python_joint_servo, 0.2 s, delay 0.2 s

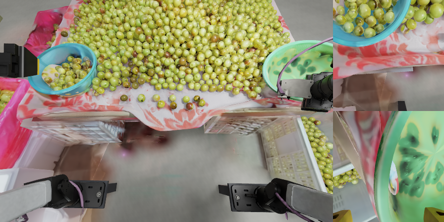R joints -17 81 60 -42 19 -98, 306 -458 516, 33 -43 -84, 90 -13 41, 54. L joints 13 78 97 -84 5 12, 273 359 670, 43 2 -90, 0 -100 -2, 94. Camera 54 2 923, 42 1 -91, 2 -100 -1
right.servo_j([-0.293, 1.419, 1.050, -0.727, 0.325, -1.717])
right.gripper.move(0.054)
left.servo_j([0.227, 1.360, 1.694, -1.470, 0.083, 0.211])
left.gripper.move(0.094)

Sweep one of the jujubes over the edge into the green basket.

right.servo_j([-0.344, 1.512, 0.999, -0.574, 0.301, -1.764])
right.gripper.move(0.055)
